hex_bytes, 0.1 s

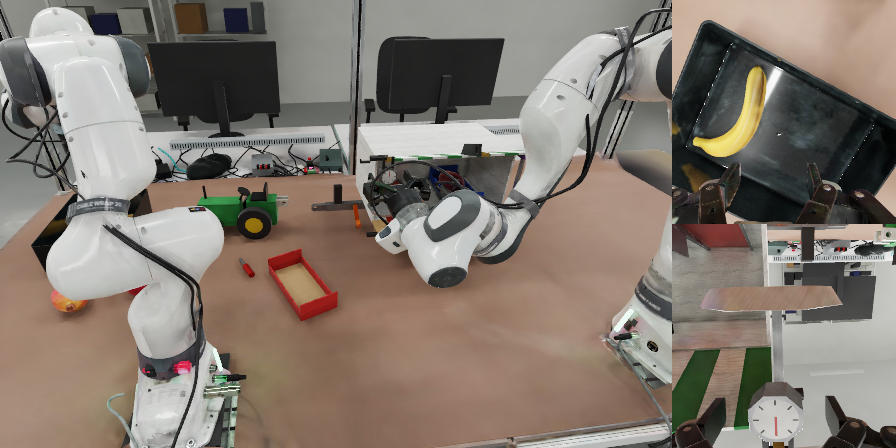R 128 404 879, -22 -15 97, -98 1 -22, 84. L -728 534 1053, -1 100 1, 62 1 -78, 59. Camera 723, 0 53 85, 100 -1 0

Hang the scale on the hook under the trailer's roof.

8008008007FD7FC7F300E8008008008008008004B1
